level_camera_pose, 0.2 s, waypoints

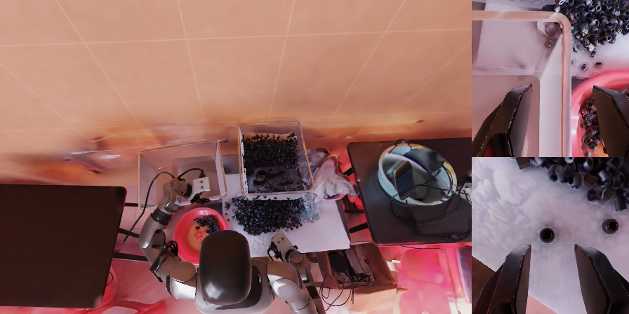R 162 1036 94, -35 83 43, 78 0 63, 29. L -112 909 267, 63 78 7, 16 -4 -99, 42. Camera 1073, 0 90 43, 100 0 0
R541759273465583543578500563029 L472727317563578507516496401042

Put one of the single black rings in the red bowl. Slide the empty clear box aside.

R538763275465583543577500563028 L472731318564577509517498401042
